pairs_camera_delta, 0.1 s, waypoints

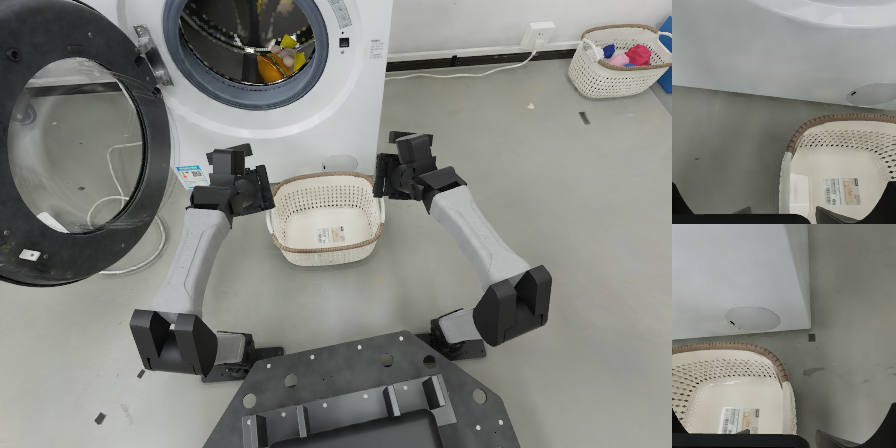R 124 -80 909, -24 -22 94, 97 2 26, 56. L -184 -45 896, 9 -20 98, 97 -21 -14, 56. Camera 950, -2 -51 -86

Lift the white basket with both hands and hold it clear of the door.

R: position x=-9 y=+43 z=+62 rotation rx=-1.3 ry=+0.8 rz=-0.4 grip=+1 | L: position x=+15 y=+27 z=+49 rotation rx=+0.1 ry=-0.6 rz=+0.5 grip=+1
